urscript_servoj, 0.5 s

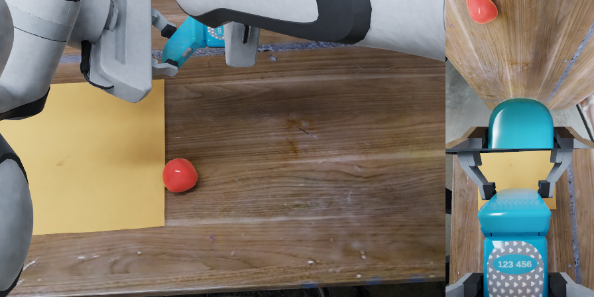R joints -6 13 28 -110 -3 123 -20, 563 -20 296, -1 7 -100, 100 -2 -1, 50. L joints -7 15 3 -119 -65 116 -9, 565 71 259, 0 -81 -58, 100 0 0, 52. Camera 28 31 906, 50 -3 -87, -7 -100 0
servoj([-0.0968, 0.2336, 0.4952, -1.9132, -0.0545, 2.1389, -0.3446]) # right
rq_move(92) # right
servoj([-0.1229, 0.2536, 0.0464, -2.0726, -1.1403, 2.0261, -0.1531]) # left
rq_move(84) # left

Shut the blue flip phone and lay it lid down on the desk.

servoj([-0.1974, 0.2151, 0.5266, -2.0207, 0.3448, 2.2984, -0.6819]) # right
rq_move(116) # right
servoj([-0.0811, 0.3067, 0.0372, -2.0638, -1.2703, 1.9196, -0.0566]) # left
rq_move(107) # left
